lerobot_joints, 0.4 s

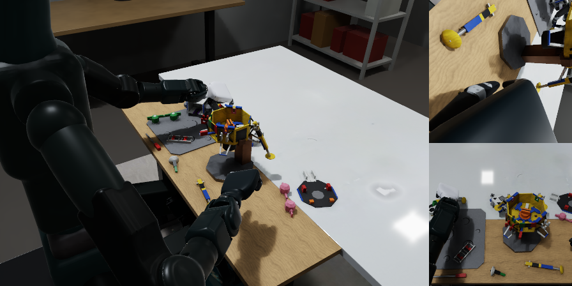R joints -17 -58 43 -13 -63 1 -11, 399 -206 81, 43 61 -66, 53 42 74, 3, tips -32 70 211, -23 93 204, -28 67 143, -46 80 131, -69 90 130. L joints -51 12 -16 53 95 7 -15, 654 243 14, 44 11 -89, 89 4 45, 12, tips 9 78 217, 2 112 213, 16 74 153, 34 84 140, 58 94 142. Camera -34 -789 747, 42 69 -58, 85 -52 -1
{"right_j1.pos": -17.3, "right_j2.pos": -57.8, "right_j3.pos": 43.5, "right_j4.pos": -12.6, "right_j5.pos": -62.6, "right_j6.pos": 1.1, "right_j7.pos": -11.4, "right_grip.pos": 3, "right_thumb_x.pos": -32.1, "right_thumb_y.pos": 70.2, "right_thumb_z.pos": 211.2, "right_index_x.pos": -22.9, "right_index_y.pos": 92.7, "right_index_z.pos": 204.5, "right_middle_x.pos": -27.9, "right_middle_y.pos": 66.8, "right_middle_z.pos": 143.2, "right_ring_x.pos": -45.8, "right_ring_y.pos": 79.9, "right_ring_z.pos": 130.8, "right_little_x.pos": -69.2, "right_little_y.pos": 89.6, "right_little_z.pos": 130.0, "left_j1.pos": -51.2, "left_j2.pos": 12.3, "left_j3.pos": -15.7, "left_j4.pos": 53.0, "left_j5.pos": 95.3, "left_j6.pos": 6.9, "left_j7.pos": -15.2, "left_grip.pos": 13, "left_thumb_x.pos": 8.7, "left_thumb_y.pos": 78.0, "left_thumb_z.pos": 216.8, "left_index_x.pos": 2.5, "left_index_y.pos": 111.6, "left_index_z.pos": 212.8, "left_middle_x.pos": 15.7, "left_middle_y.pos": 73.5, "left_middle_z.pos": 152.9, "left_ring_x.pos": 34.2, "left_ring_y.pos": 84.2, "left_ring_z.pos": 140.5, "left_little_x.pos": 58.2, "left_little_y.pos": 94.2, "left_little_z.pos": 142.2}

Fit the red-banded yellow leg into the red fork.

{"right_j1.pos": -14.9, "right_j2.pos": -54.1, "right_j3.pos": 44.2, "right_j4.pos": -17.9, "right_j5.pos": -62.0, "right_j6.pos": 3.9, "right_j7.pos": -10.1, "right_grip.pos": 43, "right_thumb_x.pos": -28.8, "right_thumb_y.pos": 54.3, "right_thumb_z.pos": 214.6, "right_index_x.pos": -21.7, "right_index_y.pos": 102.9, "right_index_z.pos": 208.0, "right_middle_x.pos": -27.9, "right_middle_y.pos": 66.8, "right_middle_z.pos": 143.1, "right_ring_x.pos": -45.8, "right_ring_y.pos": 79.9, "right_ring_z.pos": 130.8, "right_little_x.pos": -69.2, "right_little_y.pos": 89.6, "right_little_z.pos": 130.0, "left_j1.pos": -50.5, "left_j2.pos": 13.7, "left_j3.pos": -15.7, "left_j4.pos": 44.5, "left_j5.pos": 95.3, "left_j6.pos": 5.4, "left_j7.pos": -22.2, "left_grip.pos": 0, "left_thumb_x.pos": 8.7, "left_thumb_y.pos": 77.9, "left_thumb_z.pos": 216.8, "left_index_x.pos": 2.5, "left_index_y.pos": 111.7, "left_index_z.pos": 212.8, "left_middle_x.pos": 15.7, "left_middle_y.pos": 73.5, "left_middle_z.pos": 152.9, "left_ring_x.pos": 34.2, "left_ring_y.pos": 84.2, "left_ring_z.pos": 140.5, "left_little_x.pos": 58.2, "left_little_y.pos": 94.2, "left_little_z.pos": 142.2}
